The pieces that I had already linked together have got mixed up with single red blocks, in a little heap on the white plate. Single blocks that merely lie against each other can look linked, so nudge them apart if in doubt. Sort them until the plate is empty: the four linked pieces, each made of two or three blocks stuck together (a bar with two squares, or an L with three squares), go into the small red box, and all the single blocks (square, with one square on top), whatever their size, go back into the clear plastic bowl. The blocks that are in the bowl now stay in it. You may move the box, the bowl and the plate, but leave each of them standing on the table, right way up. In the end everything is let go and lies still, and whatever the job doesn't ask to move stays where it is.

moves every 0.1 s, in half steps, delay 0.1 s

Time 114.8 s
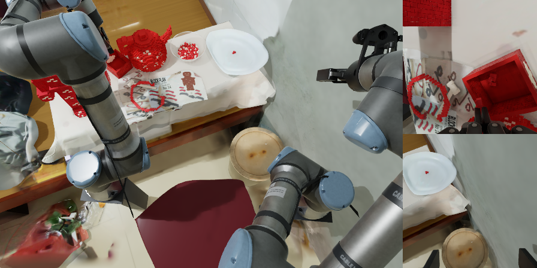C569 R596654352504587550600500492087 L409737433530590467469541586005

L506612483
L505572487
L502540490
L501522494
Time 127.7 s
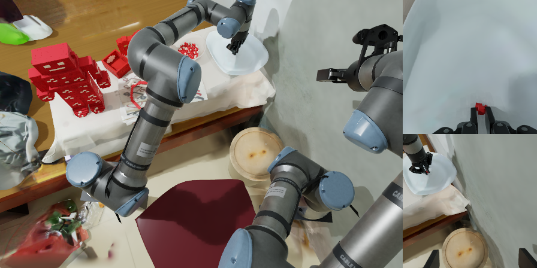C569 R596654352504587550600500492087 L545757456500600500567500574013

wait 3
L500500500500500500487
L500500500500500500487
L500500500500500500487
hold
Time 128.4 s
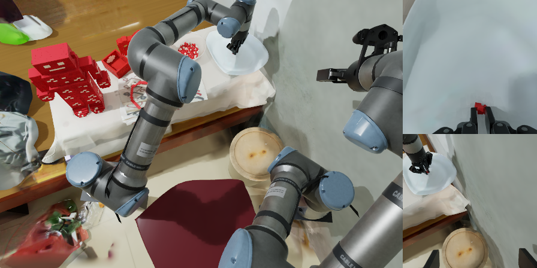C569 R596654352504587550600500492087 L545757456500600500567500574008

L500500500500500500493
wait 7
L492458498
L486414499
L465376499497494514496
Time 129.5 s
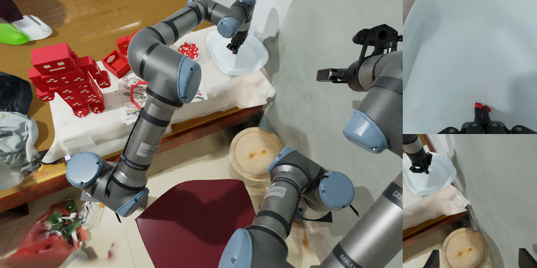C569 R596654352504587550600500492087 L545756456499600500567501574005

L449346502498490528496
L430338502496484542496
L418334500495480552496
L437370499497484542496
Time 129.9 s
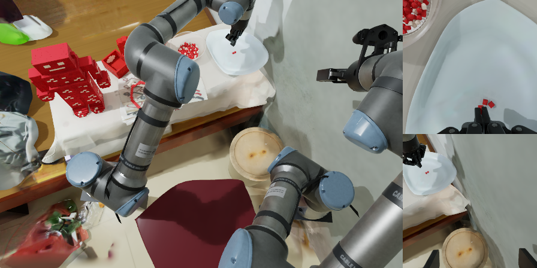C569 R596654352504587550600500492087 L538738457488599498563509577005

L454416497498488530496
L474452497498494518496
L486478497498498510496
L494490499
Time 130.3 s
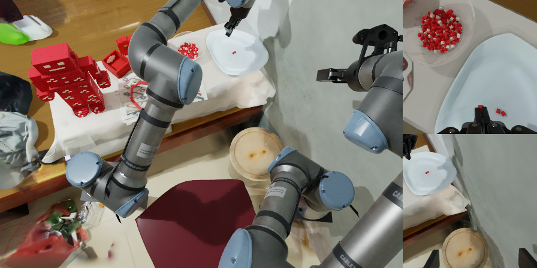C569 R596654352504587550600500492087 L533728456476597496558518580005

hold
hold
hold
hold
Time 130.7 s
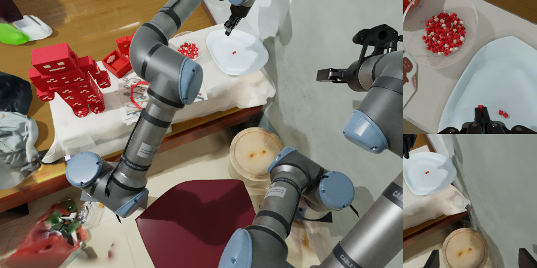C569 R596654352504587550600500492087 L533727456474596496558519579005

hold
hold
L493508503
L472522509500496498496
L438542516500490498496
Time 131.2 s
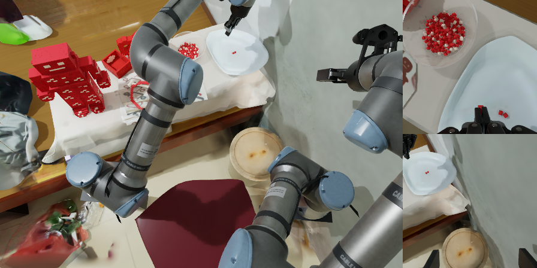C569 R596654352504587550600500492087 L532728456474596495558519579005

L398558520502486498496
L364576517502482498496
L337590508502478500496
L322598494500478500496
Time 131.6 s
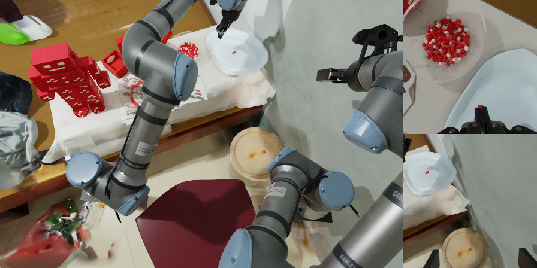C569 R596654352504587550600500492087 L520737459475597494553519583005

L322594482500478500496
L340584473500480500496
L375562472500484500496
L417540479502490500496
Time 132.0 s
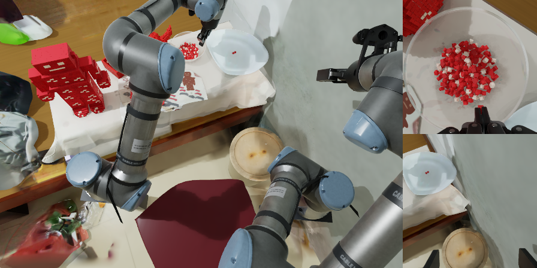C569 R596654352504587550600500492087 L500748457475597492545519587004

L450520486502494500496
L473508492
L486500497
L492496498
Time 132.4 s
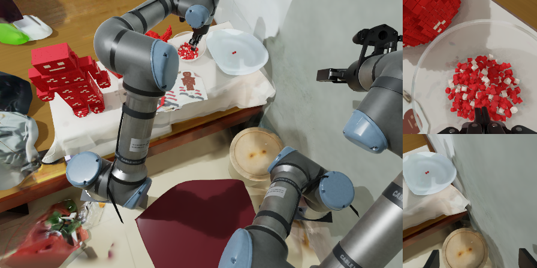C569 R596654352504587550600500492087 L494751455475597491543519588004

L496494501
L498494502
L500494502
L500496502
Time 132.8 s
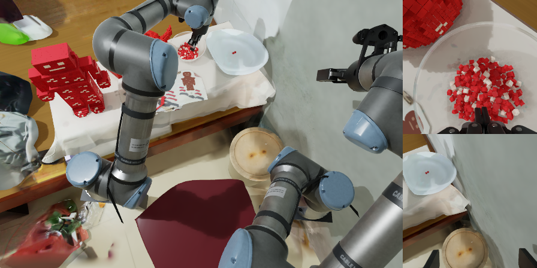C569 R596654352504587550600500492087 L494751455475597492543519588004

hold
hold
hold
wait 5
L500502498500500500524
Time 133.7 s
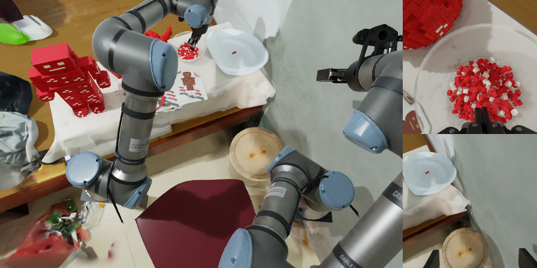C569 R596654352504587550600500492087 L494750455475597492543518588004

L500500498500500500524
L500500498500500500524
L500498498500500500524
L515476499503484495518
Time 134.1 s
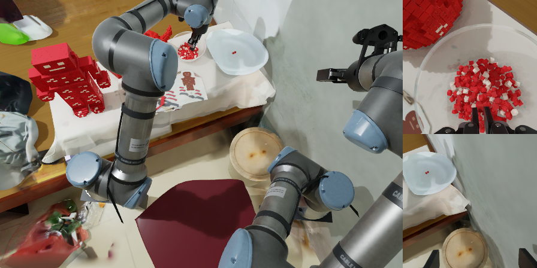C569 R596654352504587550600500492087 L494750455475597492543518588027

L526454501507470487500
L538430502512456482500
L548414504515446478500
L538428504511456484500
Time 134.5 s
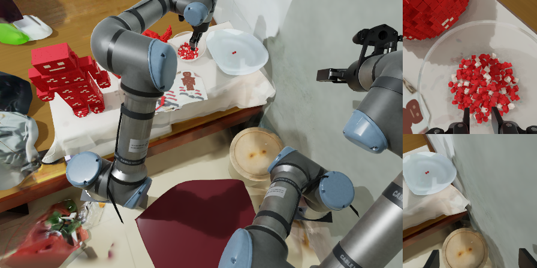C569 R596654352504587550600500492087 L497746455481598492532514594028

L526448503509468487500
L516468503506482493500
L507480504503490496500
L504488503
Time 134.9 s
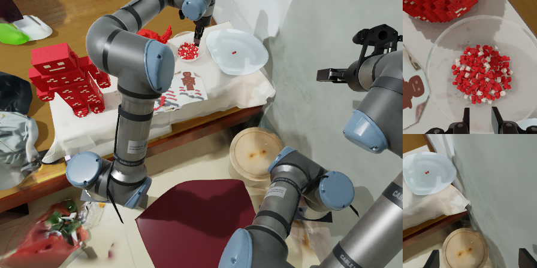C569 R596654352504587550600500492087 L500740455487599493521510597028

L502492502
L500494502
L500496500
hold
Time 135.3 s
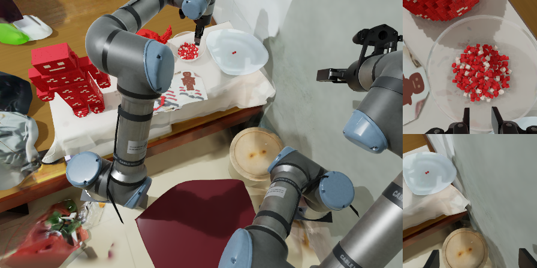C569 R596654352504587550600500492087 L500739455487599493519509598028

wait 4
L527510506502498498500
L598532520506494493500
L690564529511486486500
L770598527512480480500
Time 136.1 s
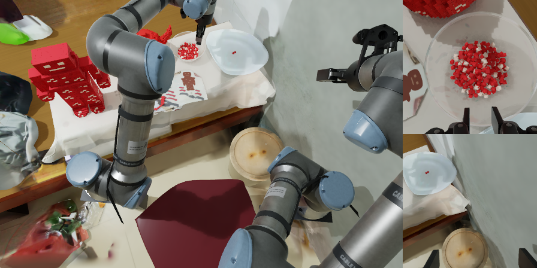C569 R596654352504587550600500492087 L506740457489599495518507598028

L735586517509482484500
L746594503508482481500
L706582491505486485500
L649562490504490489500
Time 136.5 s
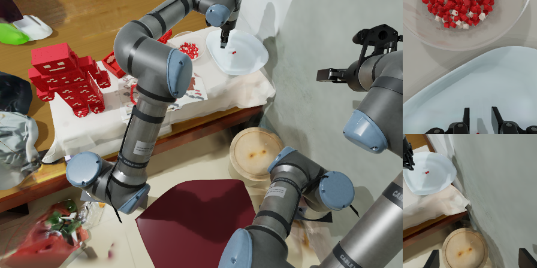C569 R596654352504587550600500492087 L536750459497600499511501599028

L598544489502494492500
L555528493
L527516495
L513512498
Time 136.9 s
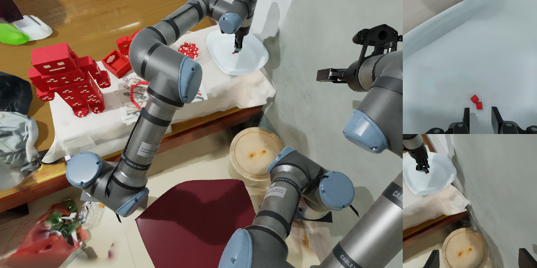C569 R596654352504587550600500492087 L548755458500600500508500600028

L506508499
L502508498
L500506500
hold
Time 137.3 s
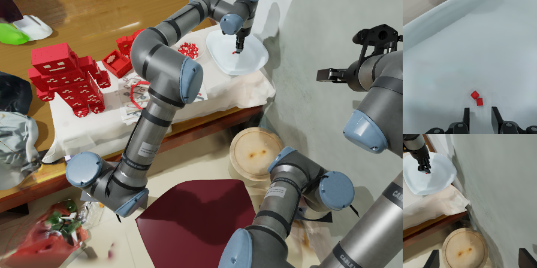C569 R596654352504587550600500492087 L548756458500600500508500600028

hold
hold
hold
hold
L498500500500500500487
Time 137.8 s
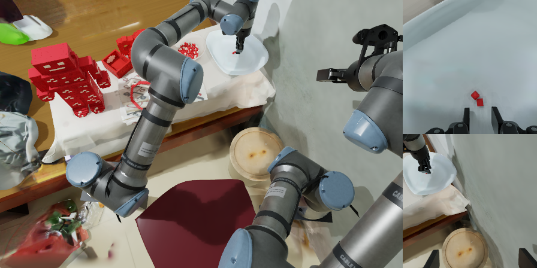C569 R596654352504587550600500492087 L548756458500600500508500600028

L498502500500500500487
L500504500500500500487
L500504500
L502506500500500500493
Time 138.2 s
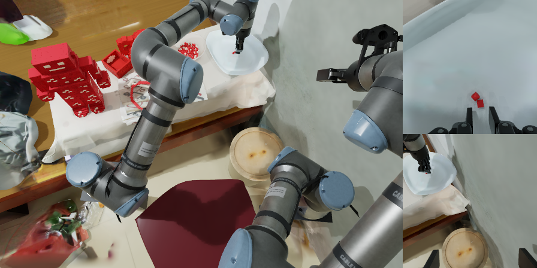C569 R596654352504587550600500492087 L548756458500600500508500600015

L500506500
L500508500
L500510500
L500510500
L500510500
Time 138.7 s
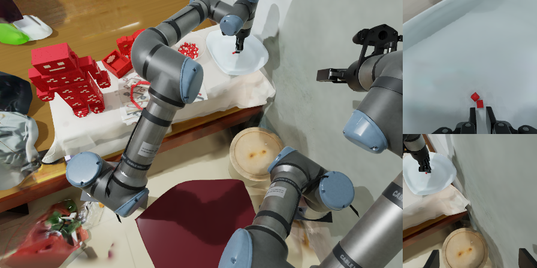C569 R596654352504587550600500492087 L548757458500600500508500600015

L500510500
L500512500
L500512500
L500512498
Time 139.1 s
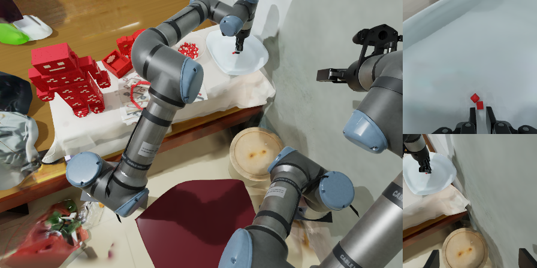C569 R596654352504587550600500492087 L548758458500600500508500600015

L502508498
L502506498
L502504498
hold
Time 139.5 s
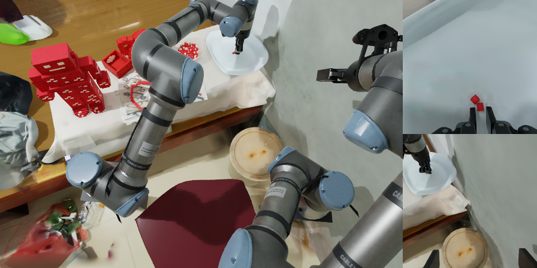C569 R596654352504587550600500492087 L548759458500600500508500600015

hold
hold
hold
hold
L500500502502500500485
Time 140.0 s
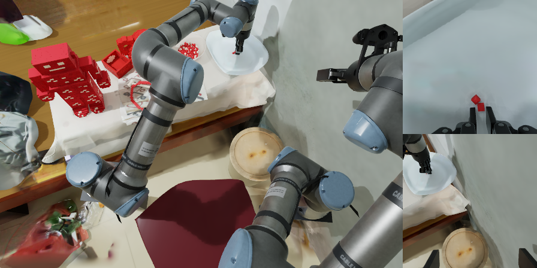C569 R596654352504587550600500492087 L548759458500600499508501600015

L500500502500500500485
L498500502500500500485
hold
L498500500500500500493
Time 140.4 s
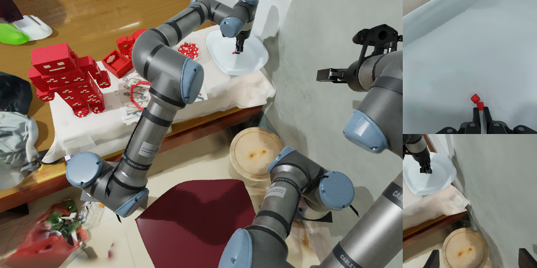C569 R596654352504587550600500492087 L549759458500600500508500600006

L498500500500500500494
L498500500500500500494
L498500500500500500494
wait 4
L492452500
L484406501
L462364498499494514494
L445332501498490528494
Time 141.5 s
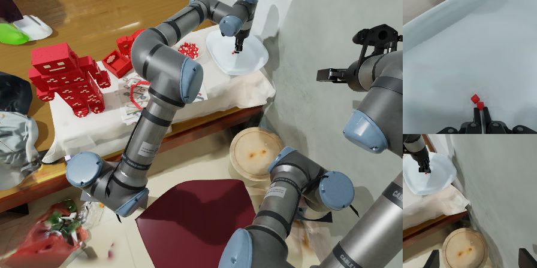C569 R596654352504587550600500492087 L547754458499600499508501600006

L451364500498490528494
L439360500498488538494
L431356496497486544494
L444386497499488536494
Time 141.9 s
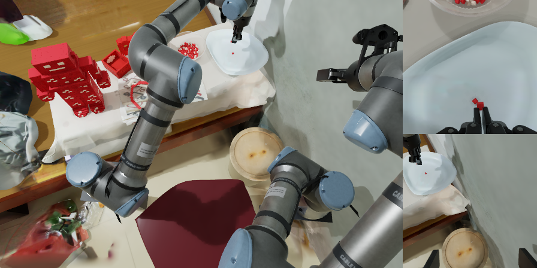C569 R596654352504587550600500492087 L540736458486599498503503600006

L458422496499492526494
L476454497499496516494
L488476498500498508494
L496488499
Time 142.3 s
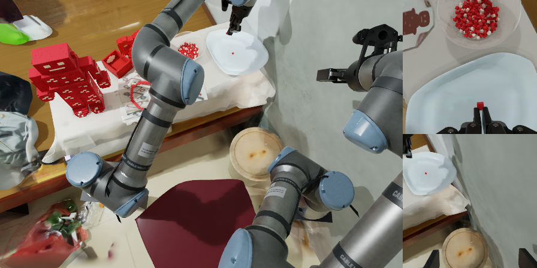C569 R596654352504587550600500492087 L535728458476597496499504600006

L500496500
hold
hold
hold
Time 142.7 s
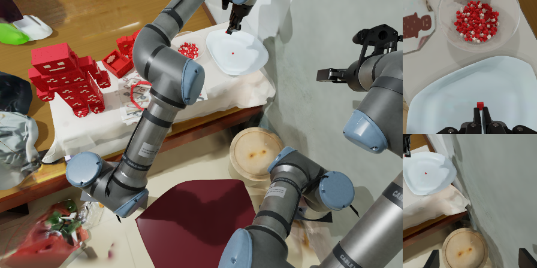C569 R596654352504587550600500492087 L534726458474596497499503600006

hold
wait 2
L491506502
L469520510498496500494
L434540521498490500494
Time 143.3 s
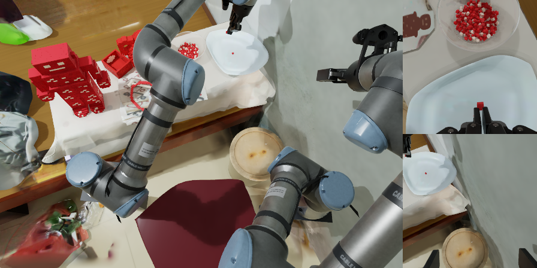C569 R596654352504587550600500492087 L534728458474596496499503600006

L394558529500484498494
L359578530500480498494
L330594522500478498494
L314600509500476500494
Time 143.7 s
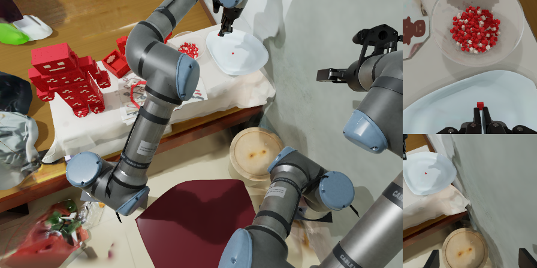C569 R596654352504587550600500492087 L522736461475597494493504600006

L315598495502476500494
L334586484502478500494
L369564481502484500494
L411540484502490500494
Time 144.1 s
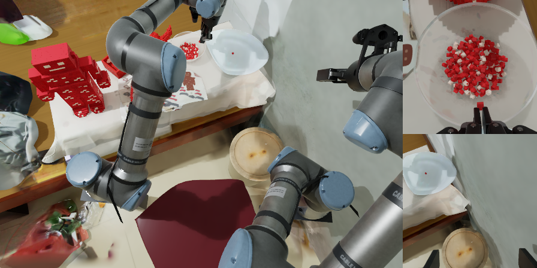C569 R596654352504587550600500492087 L501748461475597492483504599006

L447520489500494500494
L471506494
L486500499
L492496500
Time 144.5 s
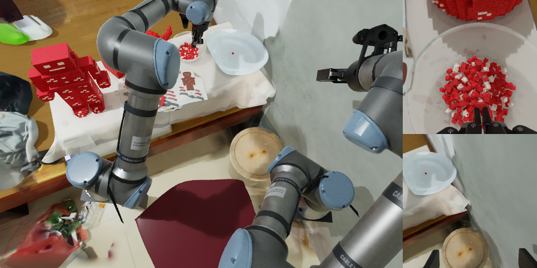C569 R596654352504587550600500492087 L495751459475597491481504598006

L496494501
L498494502
L500494500
L500496500
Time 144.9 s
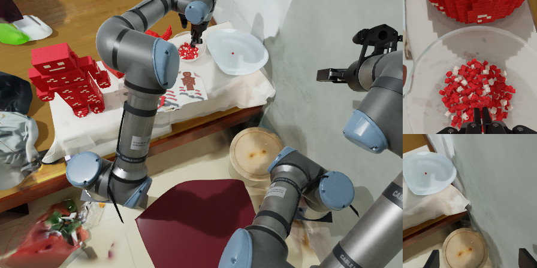C569 R596654352504587550600500492087 L494751460476597491481504598006

hold
hold
hold
hold
L500500500500500500522
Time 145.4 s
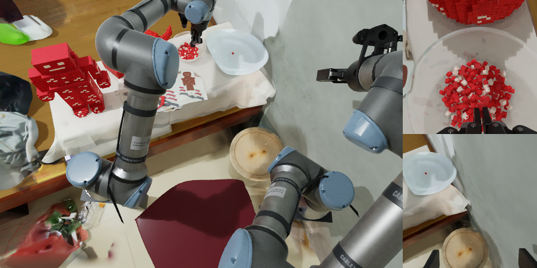C569 R596654352504587550600500492087 L494751460476597491481504598006

L500500500500500500522
L500498500500500500522
L500498500500500500522
L515476499501516496518
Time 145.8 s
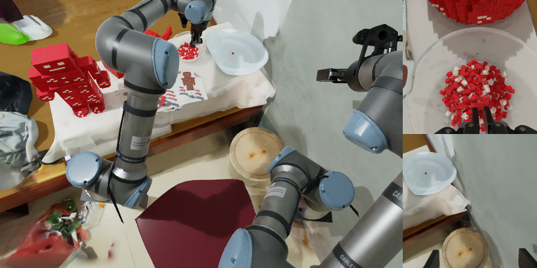C569 R596654352504587550600500492087 L494751460476597491481504598027

L527452499500532490500
L539432498499546485500
L547418497500556482500
L537434497499546485500
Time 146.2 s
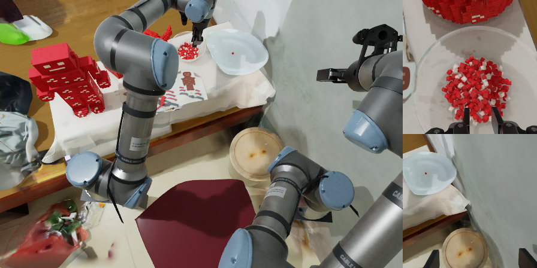C569 R596654352504587550600500492087 L497745459479597494494505600028

L527452499500534490500
L516472499499520494500
L510486500501510496500
L506492501
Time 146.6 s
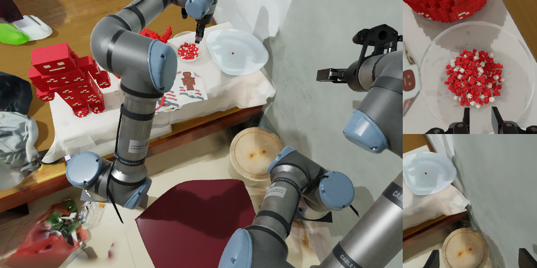C569 R596654352504587550600500492087 L500740459482598496508505600028

L504494503
L502496502
hold
hold
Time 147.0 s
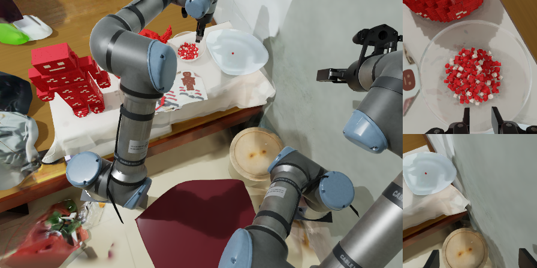C569 R596654352504587550600500492087 L500739459483598497509505599028

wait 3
L508506500498504500500
L535516501497518495500
L573530501496536491500
L618550500495558487500
L658564498493576482500
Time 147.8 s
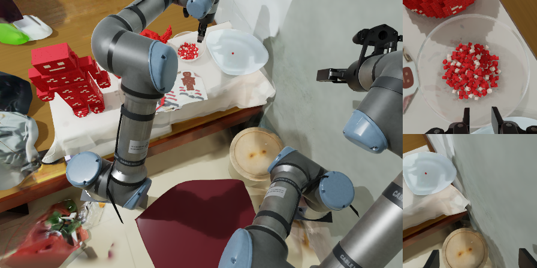C569 R596654352504587550600500492087 L506740459485599497518505598028

L686574491494590478500
L697580483495598476500
L693580476497596477500
L673572474498586479500
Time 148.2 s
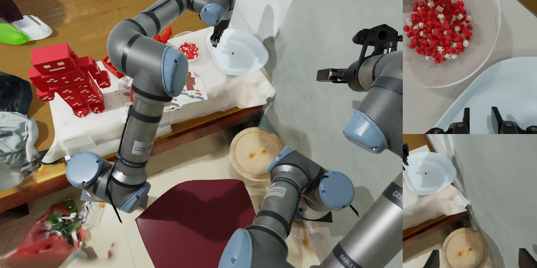C569 R596654352504587550600500492087 L527749458493600499553504585028

L633558476499566485500
L589540484500544490500
L553526488499526494500
L528516493500514498500
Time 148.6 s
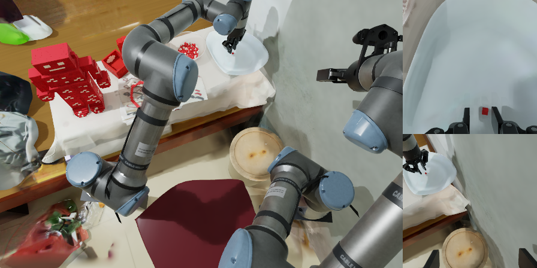C569 R596654352504587550600500492087 L542754456499600500573500569028

L513510497500508500500
L507508497
L504508499
L502506500
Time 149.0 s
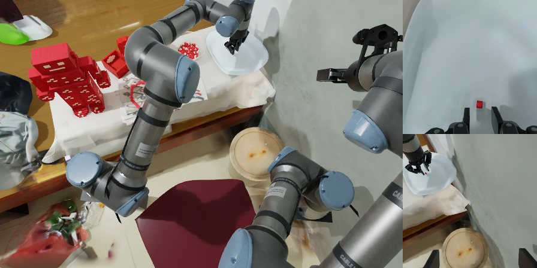C569 R596654352504587550600500492087 L544755455500600500575500566028

L500504500
hold
hold
hold
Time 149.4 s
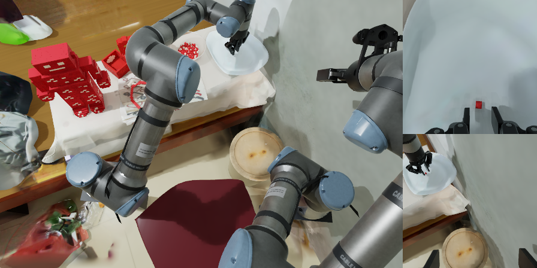C569 R596654352504587550600500492087 L544756455499600500575500566028

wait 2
L500502500500498500487
L500504500500498498487
L500506500500500498487
L500508500
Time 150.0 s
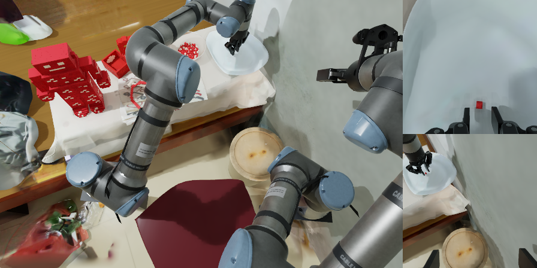C569 R596654352504587550600500492087 L544756455499600500575500566022

L500506500500500500494
L500506502
L500506500
L500508500
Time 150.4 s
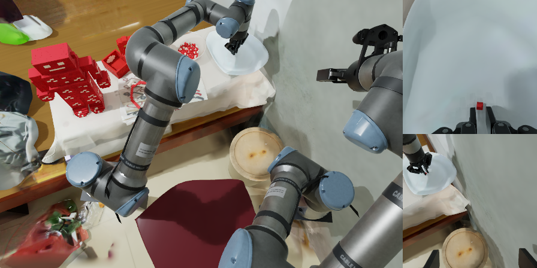C569 R596654352504587550600500492087 L544757455500600500575500566015

L500508500
L500508500
L500510500
L500510500
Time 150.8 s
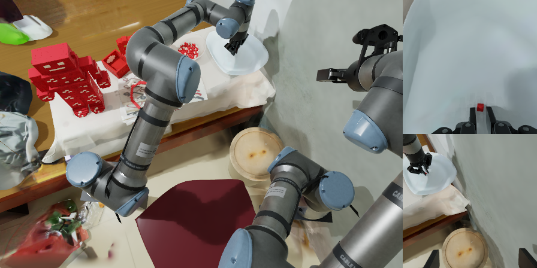C569 R596654352504587550600500492087 L544758455500600500575500566016

L500512500
L500510500
L500508500
L500506500
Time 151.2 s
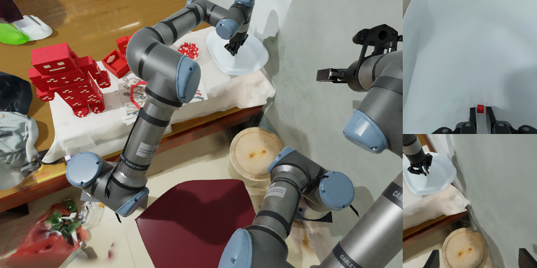C569 R596654352504587550600500492087 L544759455500600500575500566016

L500504500
hold
hold
hold
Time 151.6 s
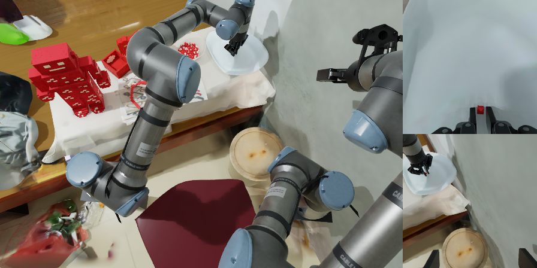C569 R596654352504587550600500492087 L544759455500600500575500566016

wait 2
L500500500500500500485
L500500500500500500485
L500500500500500500485
hold
